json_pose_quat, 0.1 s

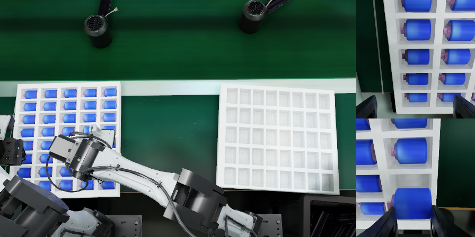R 164 190 88, 2 6 -100, 2 -100 -6, 33. L 195 444 121, 0 1 -100, 3 -100 -1, 70. Camera 49 -9 1060, 26 0 -97, -1 -100 0
{"right": {"position": [0.164, 0.190, 0.088], "rotation": [0.028, -1.000, -0.009, -0.011], "gripper": 0.033}, "left": {"position": [0.195, 0.444, 0.121], "rotation": [0.003, -1.000, -0.014, 0.000], "gripper": 0.070}}

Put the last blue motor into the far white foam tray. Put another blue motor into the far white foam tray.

{"right": {"position": [0.165, 0.192, 0.082], "rotation": [0.025, -1.000, -0.013, -0.008], "gripper": 0.023}}
